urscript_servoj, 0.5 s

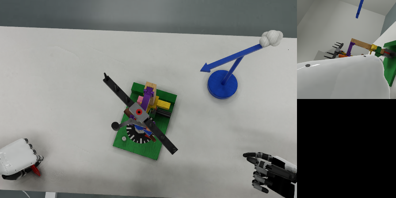R joints 24 -93 38 119 32 13 -21, 294 -220 217, 54 82 17, 36 -4 -93, 27, tips -42 130 184, -42 176 195, -48 131 147, -67 136 137, -87 143 129. L joints -52 73 21 -84 110 37 -25, 250 359 8, -18 -18 -97, 70 -71 1, 13, tips 18 116 195, 17 167 199, 28 130 154, 49 134 148, 71 139 144. Camera 195 9 956, 30 2 -96, 6 -100 0
servoj([0.4161, -1.6303, 0.6612, 2.0846, 0.5563, 0.2303, -0.3708]) # right
rq_move(183) # right
set_thumb([-0.042, 0.130, 0.184]) # right
set_index([-0.042, 0.176, 0.195]) # right
set_middle([-0.048, 0.131, 0.147]) # right
set_ring([-0.067, 0.136, 0.137]) # right
set_little([-0.087, 0.143, 0.129]) # right
servoj([-0.9055, 1.2754, 0.3646, -1.4694, 1.9161, 0.6437, -0.4304]) # left
rq_move(222) # left
set_thumb([0.018, 0.116, 0.195]) # left
set_index([0.017, 0.167, 0.199]) # left
set_middle([0.028, 0.130, 0.154]) # left
set_ring([0.049, 0.134, 0.148]) # left
set_little([0.071, 0.139, 0.144]) # left

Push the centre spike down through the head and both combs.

servoj([0.4599, -1.5636, 0.7054, 2.0763, 0.3240, 0.2621, -0.3129]) # right
rq_move(166) # right
set_index([-0.042, 0.175, 0.195]) # right
servoj([-0.8246, 1.2854, 0.2554, -1.4715, 1.9374, 0.6180, -0.4426]) # left
rq_move(255) # left
set_index([0.017, 0.166, 0.199]) # left
